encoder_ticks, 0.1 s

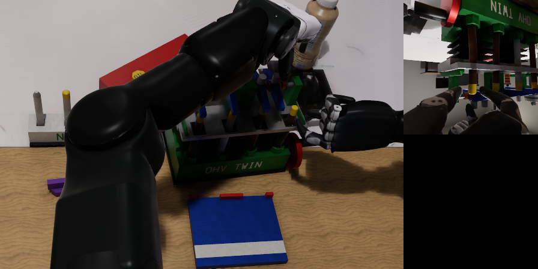R joints -65 -48 73 17 -95 -6 -52, 503 -85 162, 70 57 -43, -62 78 0, 22, tips -1 94 171, -1 137 178, -14 100 120, -32 100 119, -50 103 119. L joints -81 14 -56 31 24 14 -37, 580 -67 207, 5 -25 -97, 84 -52 18, 57, tips -2 88 168, -6 156 175, 7 102 116, 26 106 115, 44 111 111. Camera 6 217 759, 60 -17 -78, -7 -98 16
1308,1508,2884,2239,968,1975,1453,22,-1,94,171,-1,137,178,-14,100,120,-32,100,119,-50,103,119,1129,2205,1416,2404,2319,2204,1623,57,-2,88,168,-6,156,175,7,102,116,26,106,115,44,111,111

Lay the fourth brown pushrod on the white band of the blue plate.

1305,1531,2886,2269,963,1980,1445,28,-1,94,170,-1,137,178,-14,100,120,-32,100,119,-50,103,119,1129,2204,1415,2403,2322,2218,1618,60,-2,88,168,-6,155,175,7,102,116,26,106,115,44,111,111
